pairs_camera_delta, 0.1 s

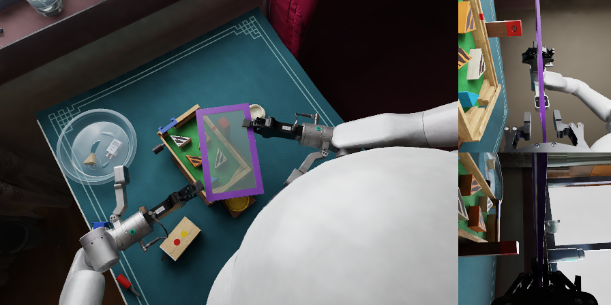R 45 -70 788, -98 -17 5, 0 -26 -97, 5. L -76 84 749, 83 -53 15, 0 -27 -96, 31. Camera 916, 0 -26 -97

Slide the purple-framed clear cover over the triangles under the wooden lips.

R: rotation rx=+0.0 ry=+0.1 rz=+0.0 grip=-5 | L: position x=+8 y=-7 z=+1 rotation rx=+0.3 ry=+0.1 rz=+0.0 grip=-1
